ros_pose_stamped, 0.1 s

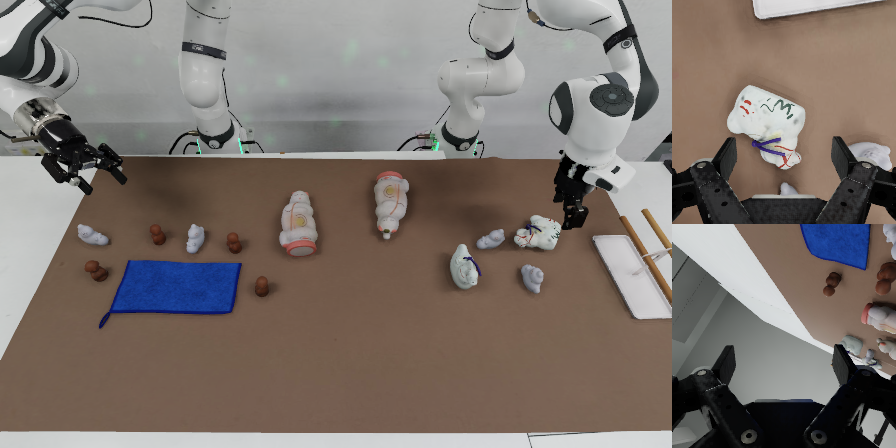R 481 -510 261, 58 69 -45, -80 34 -50, 84. L 466 539 143, 0 22 -97, 99 -11 -2, 82. Camera 1036 -40 875, -59 2 -80, 1 100 2
right_pose: {position: {x: 0.4815, y: -0.5099, z: 0.2611}, orientation: {x: -0.568, y: 0.633, z: 0.074, w: 0.521}}
right_gripper: {position: 0.0844}
left_pose: {position: {x: 0.4656, y: 0.5392, z: 0.1431}, orientation: {x: -0.742, y: -0.661, z: -0.076, w: 0.083}}
left_gripper: {position: 0.0818}

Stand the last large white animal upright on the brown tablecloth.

right_pose: {position: {x: 0.4813, y: -0.5098, z: 0.2611}, orientation: {x: -0.568, y: 0.632, z: 0.075, w: 0.521}}
right_gripper: {position: 0.0848}
left_pose: {position: {x: 0.4529, y: 0.5690, z: 0.1464}, orientation: {x: -0.729, y: -0.647, z: -0.165, w: 0.150}}
left_gripper: {position: 0.0813}
